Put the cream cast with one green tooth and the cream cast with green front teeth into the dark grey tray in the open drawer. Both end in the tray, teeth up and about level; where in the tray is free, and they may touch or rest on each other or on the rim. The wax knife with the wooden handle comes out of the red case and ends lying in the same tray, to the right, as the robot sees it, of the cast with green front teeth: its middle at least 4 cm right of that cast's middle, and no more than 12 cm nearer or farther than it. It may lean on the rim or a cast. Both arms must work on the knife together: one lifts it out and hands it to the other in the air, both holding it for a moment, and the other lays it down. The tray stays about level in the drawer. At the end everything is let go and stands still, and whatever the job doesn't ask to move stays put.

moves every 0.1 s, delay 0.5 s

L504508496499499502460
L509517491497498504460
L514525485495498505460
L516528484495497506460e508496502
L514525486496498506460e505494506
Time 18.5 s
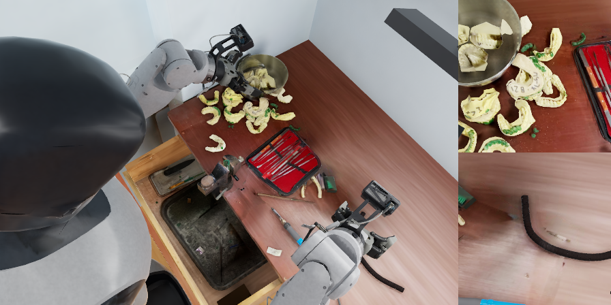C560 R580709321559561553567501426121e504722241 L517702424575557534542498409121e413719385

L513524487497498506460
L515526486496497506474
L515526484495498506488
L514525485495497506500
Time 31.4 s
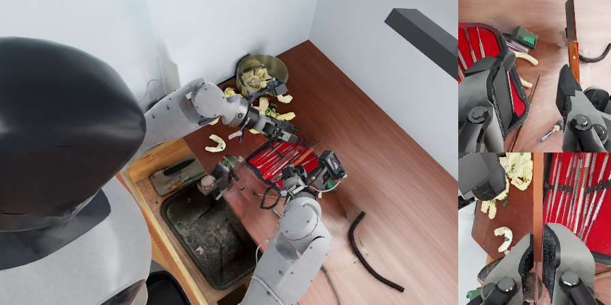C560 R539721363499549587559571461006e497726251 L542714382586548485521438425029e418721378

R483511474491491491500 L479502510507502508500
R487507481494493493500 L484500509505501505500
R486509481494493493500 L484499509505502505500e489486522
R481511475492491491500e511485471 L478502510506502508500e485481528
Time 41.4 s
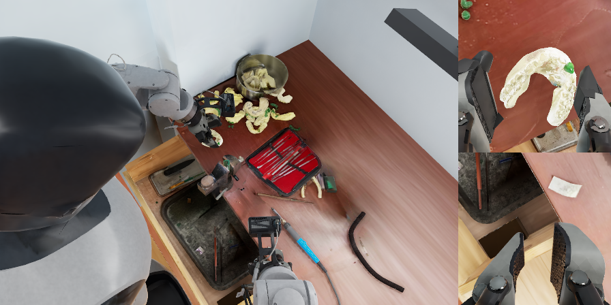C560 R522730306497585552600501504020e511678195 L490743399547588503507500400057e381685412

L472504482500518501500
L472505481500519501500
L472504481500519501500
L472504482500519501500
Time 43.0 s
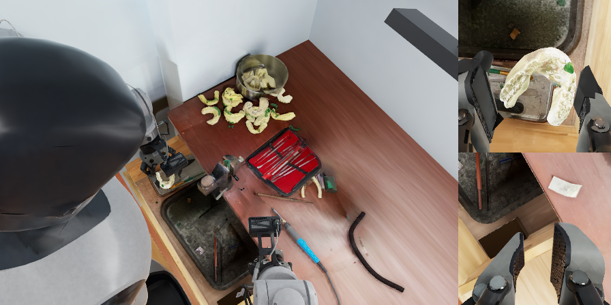C560 R522730306497585552600501504020e511678195 L456753366529589464422501438057e365670411

L506520484e507526491
L506520484e507526489
L510525482
L510526479
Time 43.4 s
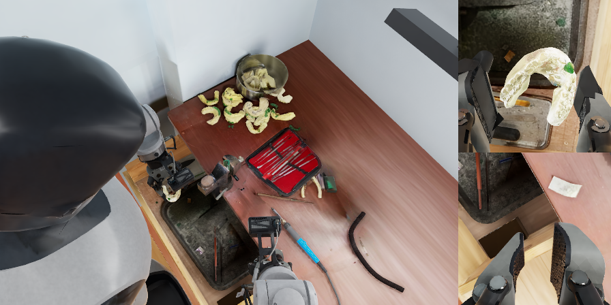C560 R522730306497585552600501504020e511678195 L460762360529589464422501438057e370682410

L510521477
L511516475
L514512475
L516509478
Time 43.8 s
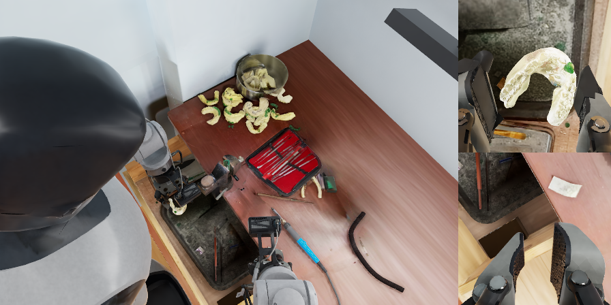C560 R522730306497585552600501504020e511678195 L464771354529589464422500438057e375694406

L511506486
L509508494
L510512499
L511511499
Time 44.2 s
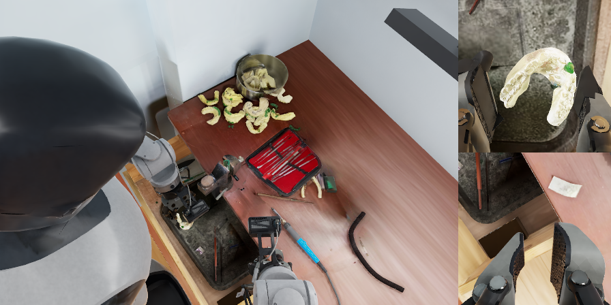C560 R522730306497585552600501504021e511678195 L469778345529589464422500438057e381704401

L506507498
L502507499
L499509499
L499509499
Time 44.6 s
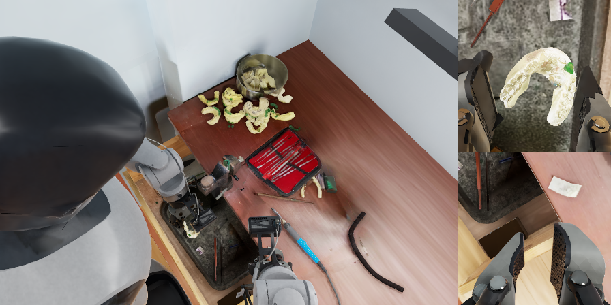C560 R522730306497585552600501504021e511678195 L474782340529589464422500437057e386709398

L498509497
L497509497
L497509498
L498507498
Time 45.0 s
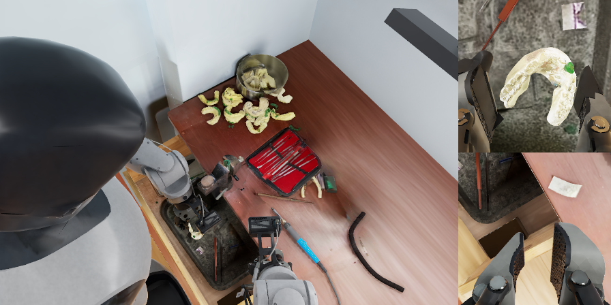C560 R522730306497585552600501504021e511678195 L476785340529589464422500437057e388711397

L498504498500501500516
L498502497500501500516
L497502498499501501512
L497502498
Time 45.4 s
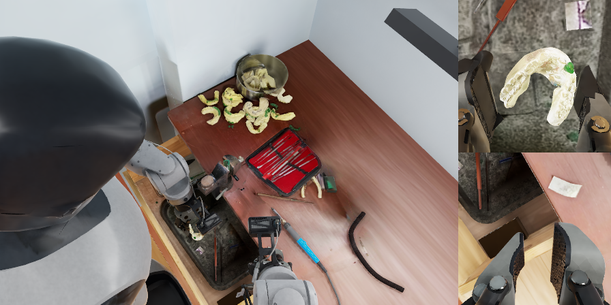C560 R522730306497585552600501504021e511678195 L476787340529589464422500437057e389712396

L498502499
hold
hold
hold
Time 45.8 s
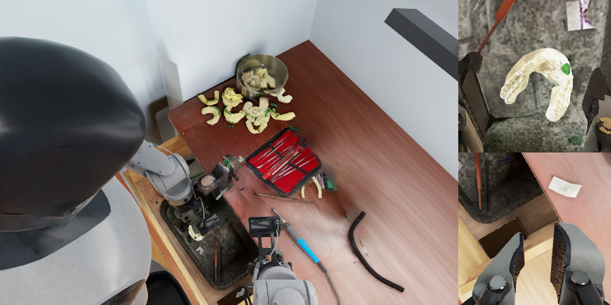C560 R522730306497585552600501504021e511678195 L476788340529589464422500438071e389712396

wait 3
L500488500
L500477500501500499500
L493475504
L483480505
L479483515
L482482524
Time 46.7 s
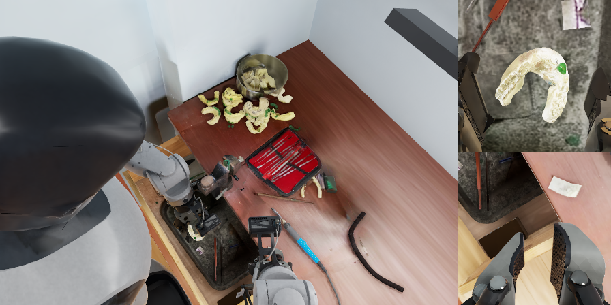C560 R522730306497585552600501504021e511678195 L475788340528589463421499438073e388712396

L486483526
L484474528
L482463531
L483457534
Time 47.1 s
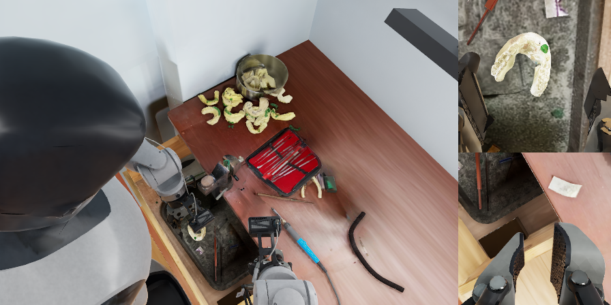C560 R522730306497585552600501504021e511678195 L471780341529589463421500438073e384707399

L483456534
L484456534
L484456535
L492463537502492499510
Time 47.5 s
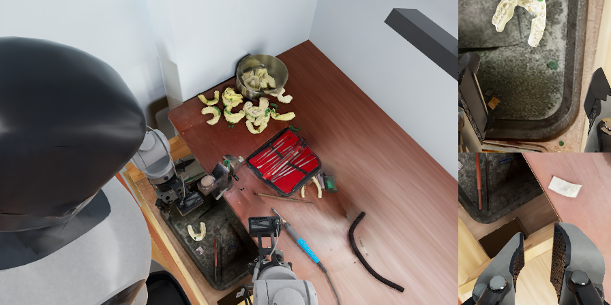C560 R522730306497585552600501504021e511678195 L463771351528588463421499438073e375695405

L500470540502485500510
L507481535501483500506
L512490531502482499500
L513495526501482499500
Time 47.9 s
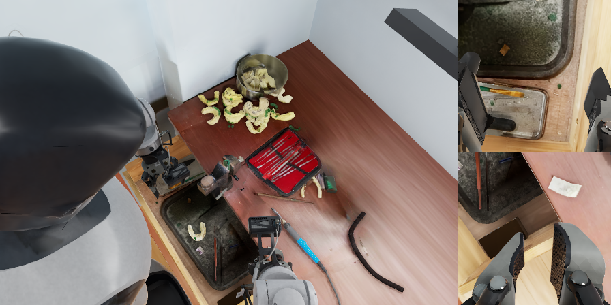C560 R522730306497585552600501504021e511678195 L455753363528588462421499438073e366674410

L514496525501482500500
L514497525501481500500
L515496523500482499500
L514496523500482500500
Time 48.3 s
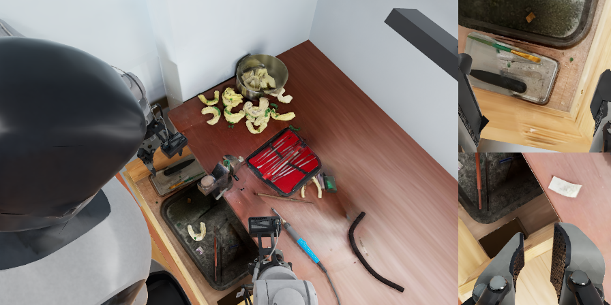C560 R522730306497585552600501504021e511678195 L456743377535588470436499423082e361658409

L515496524501482500500
L515496524500482499500
L515496523500482499500
L515496524501482500500
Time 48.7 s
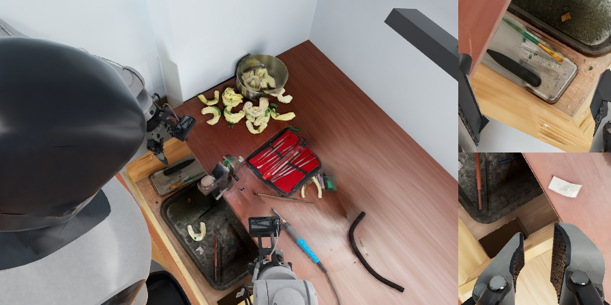C560 R522730306497585552600501504021e511678195 L461742387542589481459500409082e361658409

L516495522500482499500
L516495523500482499500
L514496523500482499500
L515495523500482499500
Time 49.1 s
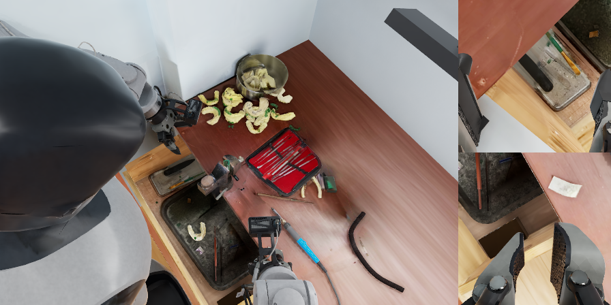C560 R522730306497585552600501504021e511678195 L467742397546589493485500401082e362661410

L515496522500482500500
L516495522500482499500
L514495519500485499500
L510496514500489499500
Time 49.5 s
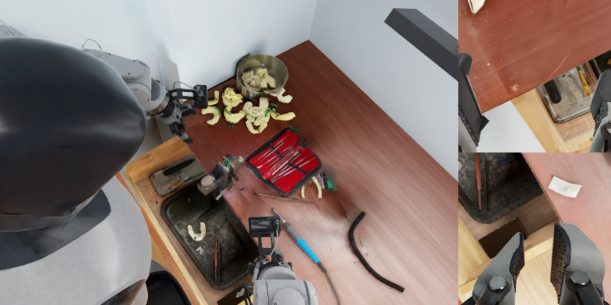C560 R522730306497585552600501504021e511678195 L472741407546589506513500401082e366668411

L509497511500491499500e509514499
L507498510500492500500e509513499
L506497508500493499500
L505497508500494499500
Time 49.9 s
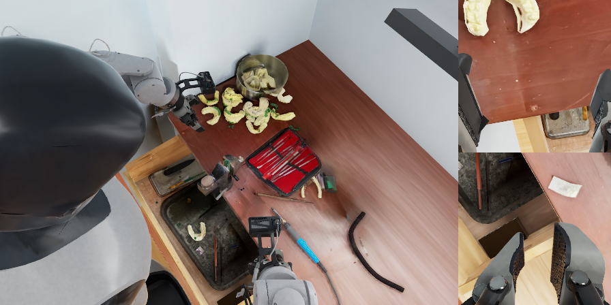C560 R522730306497585552600501504021e511678195 L477740416543589518538500408082e371676412

L504498506500496500500
L504498506500496500500
L504498506500495500500
L504498507500494500500
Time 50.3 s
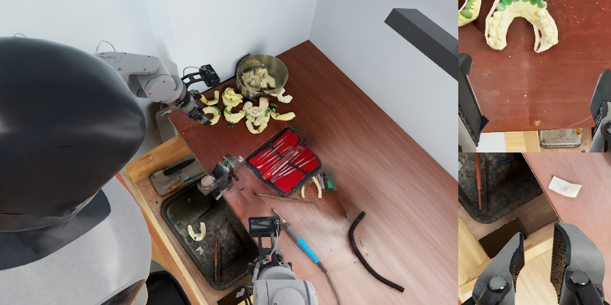C560 R522730306497585552600501504021e511678195 L480740421540589523550500413082e375681412

L503498504500497500500
L501498501
hold
hold
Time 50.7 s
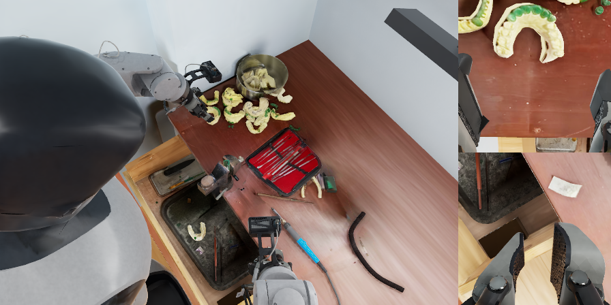C560 R522730306497585552600501504021e511678195 L482739424539588526556500417082e377683412

hold
L503508504500502500500
L506517508501504500500
L504522507
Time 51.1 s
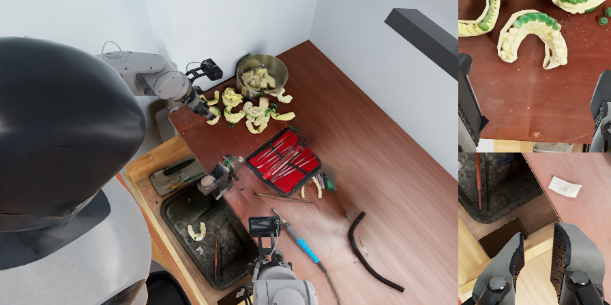C560 R522730306497585552600501504021e511678195 L483739425538589527559500419082e379684412

L502522504499502500500
L501520502
L499519501
L499513499
L499507499
L500502500500500500494
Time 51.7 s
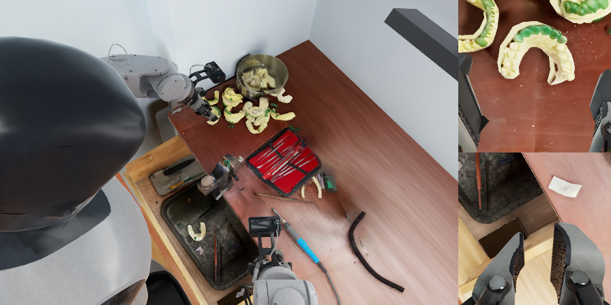C560 R522730306497585552600501504021e511678195 L485745427539588526555500417082e380686412

L500501500500500500494
L500501500500500500488
L500501500500500500488
L500501500500500500488
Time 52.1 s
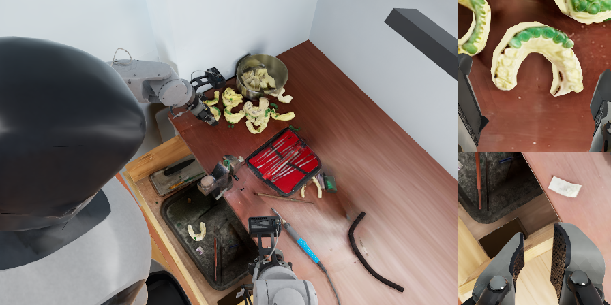C560 R522730306497585552600501504021e511678195 L485751428540588525555499416082e380688411

L500501500500500500488
L500500500500500500488
L500500500500500500488
L500500500500500500488
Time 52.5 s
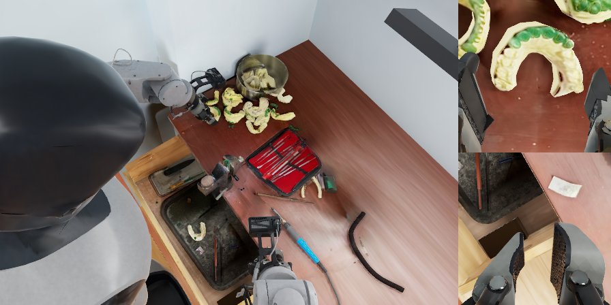C560 R522730306497585552600501504021e511678195 L485751428540588525555499416071e380688411

L500500500500500500494
L500500500500500500494
L500491500500500500494
L500482500500500500504
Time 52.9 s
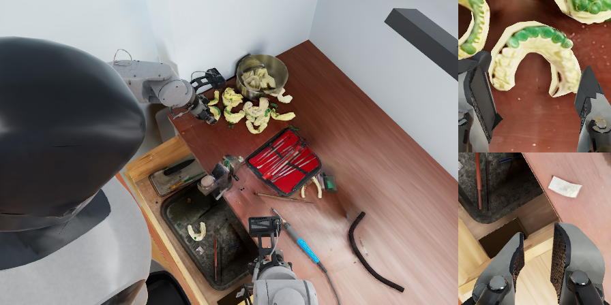C560 R522730306497585552600501504021e511678195 L485751428540588525555499416059e380688411

L501476501
L502475502
L501484501
L502492501
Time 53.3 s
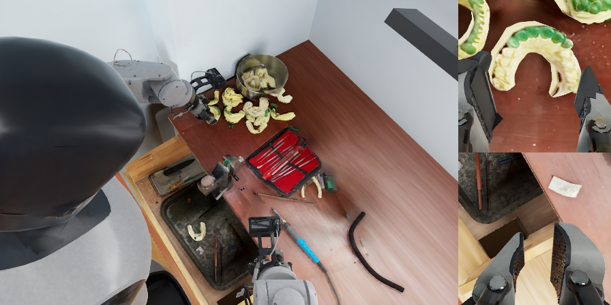C560 R522730306497585552600501504021e511678195 L485751428539589525555499416059e380688411

L501498500
L501498500
L501498500
L500498500
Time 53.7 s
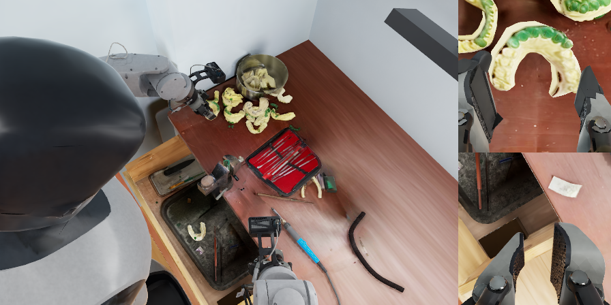C560 R522730306497585552600501504021e511678195 L484744428539589525554500416059e380685412

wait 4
L498500496500503500500
L496500492500506500500
L492501487501511500500
L489502483501515501500
L487503480500517501500
L486502478500518500500
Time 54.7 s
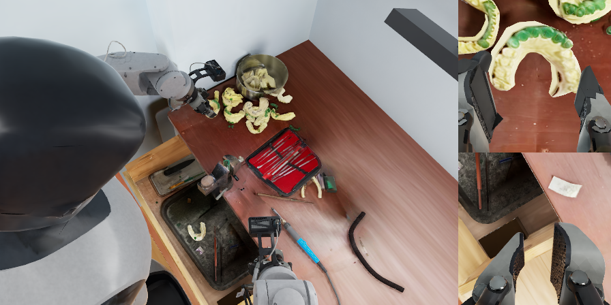C560 R522730306497585552600501504021e511678195 L485743427540588525554499416059e379684412

L485502478500518500500
L484503477500518501500
L485503478500518501500
L485503477500519501500
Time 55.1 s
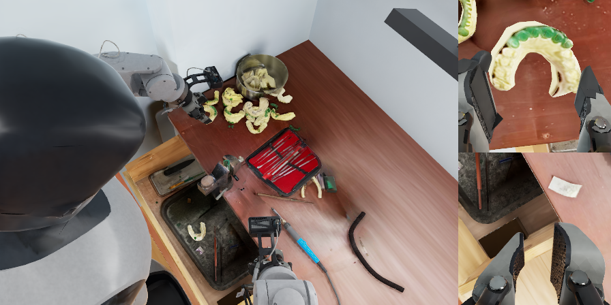C560 R522730306497585552600501504021e511678195 L482743421543588518538500407059e374681412

L484503477500519501500
L484504477500518501500
L485504477500518501500
L485504477500519500500
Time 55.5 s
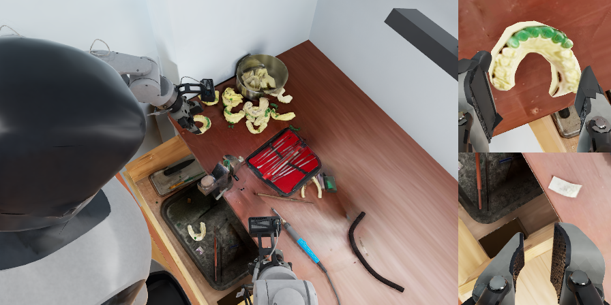C560 R522730306497585552600501504021e511678195 L476743411547588505511500401059e368673411

L485503477500519500500
L484503477500519501500
L485503477500519501500
L485503477500518501500
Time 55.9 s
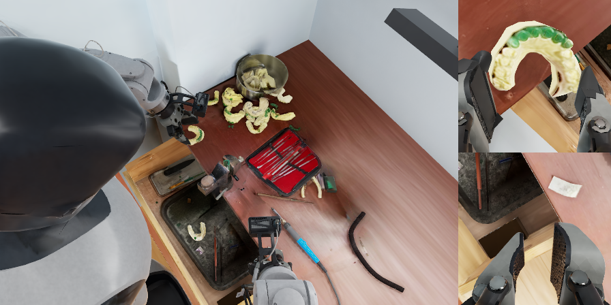C560 R522730306497585552600501504021e511678195 L470743401546588492483500401059e364667411

L485503476500518500500
L485503476500519500500
L484503476500519501500
L486503476499518501500
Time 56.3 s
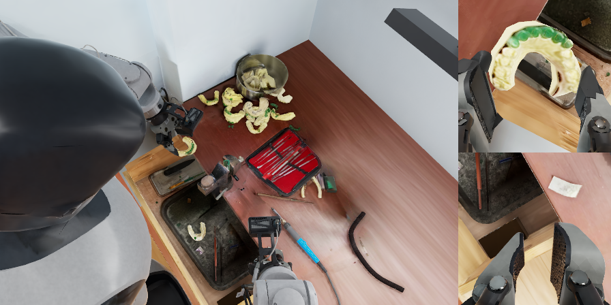C560 R522730306497585552600501504021e511678195 L465744392542588480456500410059e363663410

L488508474499519501500
L489513474499519500500
L495522476499515500500
L500529479499511500500
